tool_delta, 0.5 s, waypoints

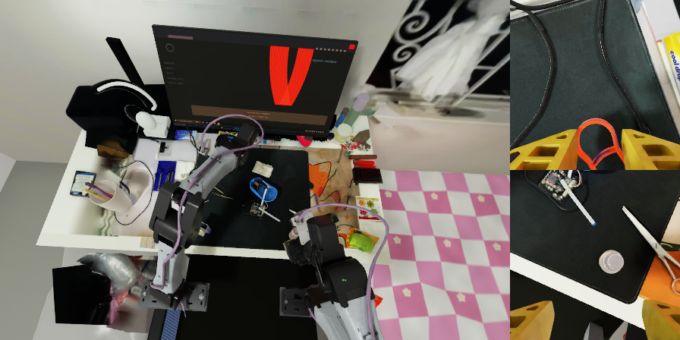R 144 739 116, -17 88 44, 93 0 37, 57. L -97 824 412, -31 87 38, 41 -24 88, 28. Camera 901, 1 91 41, 100 -2 0

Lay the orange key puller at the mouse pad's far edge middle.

R500500500500499499500 L413555523500495497478
